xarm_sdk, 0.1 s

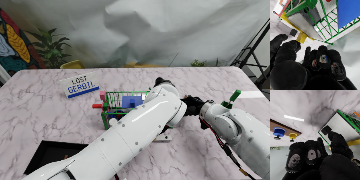R 548 -209 63, 4 61 -79, -100 7 1, 33, tips -4 -127 197, -8 -174 195, 4 -124 128, 12 -119 122, 28 -129 114. L 548 -146 140, 2 -24 -97, 100 5 1, 38, tips -32 132 188, -31 178 186, -11 135 117, 3 131 110, 8 131 91. Camera 160 -9 615, 69 1 -73, 2 -100 1
right.set_servo_cartesian([548.0, -209.5, 62.7, 179.3, 38.0, -94.7])
right.set_gripper_position(292)
right.move_thumb(-4.4, -126.6, 197.1)
right.move_index(-7.7, -173.9, 194.8)
right.move_middle(3.9, -124.2, 127.5)
right.move_ring(11.7, -119.4, 122.4)
right.move_little(28.0, -128.6, 113.5)
left.set_servo_cartesian([547.7, -146.1, 139.7, 179.3, 13.8, 92.4])
left.set_gripper_position(346)
left.move_thumb(-31.7, 132.0, 187.6)
left.move_index(-31.3, 178.4, 186.2)
left.move_middle(-11.1, 135.3, 116.8)
left.move_ring(2.9, 130.9, 109.8)
left.move_little(7.9, 131.3, 90.7)

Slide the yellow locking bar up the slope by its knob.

right.set_servo_cartesian([547.6, -206.5, 59.5, 179.3, 38.0, -94.5])
right.set_gripper_position(322)
right.move_thumb(-3.5, -127.4, 196.8)
right.move_index(-7.1, -173.1, 194.5)
left.set_servo_cartesian([547.3, -145.1, 139.3, 179.5, 13.9, 92.5])
left.set_gripper_position(336)
left.move_thumb(-32.4, 131.3, 187.8)
left.move_index(-31.9, 179.2, 186.5)
left.move_middle(-11.0, 135.3, 116.8)
